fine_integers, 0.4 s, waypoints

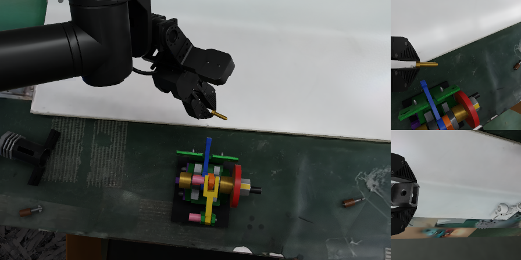R 415 -348 264, 71 38 -60, 61 9 78, 40. L 397 3 113, -20 -38 -90, -92 40 3, 11. Camera 203 9 893, 18 2 -98, 9 -100 0
41540,-34752,26417,15102,20115,11462,3962,39719,272,11267,15030,-22870,3071,1097

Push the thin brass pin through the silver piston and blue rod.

44535,-34487,29483,11631,21546,10352,0,37819,3509,8481,16249,-20448,250,0
